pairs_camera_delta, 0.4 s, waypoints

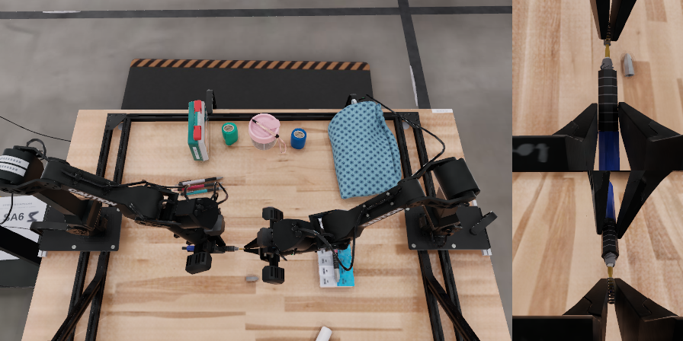R -17 195 949, -81 23 53, 1 -91 41, 5. L -88 193 953, 58 52 63, -4 79 -61, 13. Camera 1044, -1 -43 -90

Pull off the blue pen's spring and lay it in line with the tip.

R: position x=+4 y=-1 z=-1 rotation rx=-0.1 ry=-0.2 rz=+0.4 grip=-5 | L: position x=-4 y=-1 z=+0 rotation rx=+0.3 ry=+0.0 rz=-0.1 grip=-13
